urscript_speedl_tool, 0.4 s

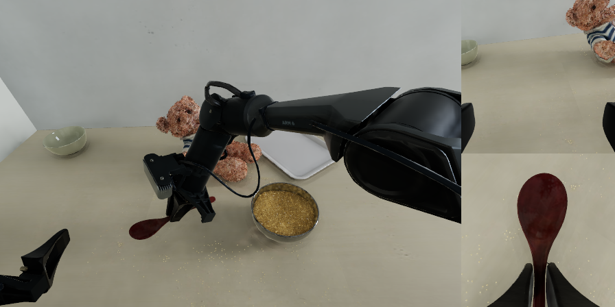R -128 379 277, -48 84 -24, -54 -6 84, 10. L -304 284 173, 3 30 95, 99 11 -7, 100. Camera 459, -3 64 77, 100 4 0

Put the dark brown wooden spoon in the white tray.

speedl(in_tool([0.000, -0.001, -0.001, 0.00, 0.00, 0.00]), a=5) # right
rq_move(255) # right
speedl(in_tool([0.000, 0.000, 0.000, 0.00, 0.00, 0.00]), a=5) # left
rq_move(0) # left
